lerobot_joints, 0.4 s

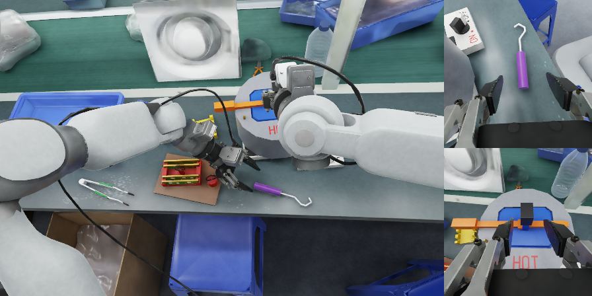R joints -129 -62 108 106 148 -10 68, 594 10 237, 70 10 -70, 14 -99 -1, 45. L joints 119 63 -49 -90 -82 -25 50, 437 70 59, -17 -65 -74, -96 26 0, 59. Camera 141 34 850, 44 15 -89, 8 -99 -12
{"right_j1.pos": -129.2, "right_j2.pos": -62.2, "right_j3.pos": 107.8, "right_j4.pos": 105.9, "right_j5.pos": 147.9, "right_j6.pos": -9.9, "right_j7.pos": 67.5, "right_grip.pos": 45, "left_j1.pos": 118.6, "left_j2.pos": 63.1, "left_j3.pos": -49.4, "left_j4.pos": -89.9, "left_j5.pos": -81.7, "left_j6.pos": -24.8, "left_j7.pos": 49.6, "left_grip.pos": 59}

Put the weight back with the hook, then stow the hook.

{"right_j1.pos": -129.2, "right_j2.pos": -62.2, "right_j3.pos": 107.8, "right_j4.pos": 105.9, "right_j5.pos": 147.9, "right_j6.pos": -9.9, "right_j7.pos": 67.6, "right_grip.pos": 46, "left_j1.pos": 119.1, "left_j2.pos": 63.5, "left_j3.pos": -49.7, "left_j4.pos": -89.5, "left_j5.pos": -82.1, "left_j6.pos": -24.3, "left_j7.pos": 49.9, "left_grip.pos": 57}
